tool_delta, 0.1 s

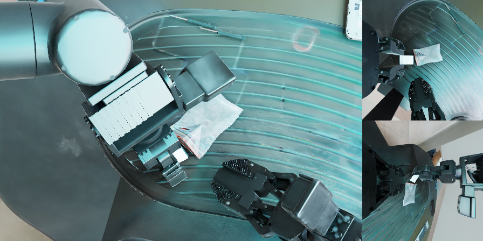R 50 794 120, -71 53 46, 54 0 84, 0. L -45 800 152, 9 99 -6, 56 -10 -82, 32. Camera 838, -2 97 26, 100 2 0

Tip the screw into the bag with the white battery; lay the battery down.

R500500500 L473497499502509500489
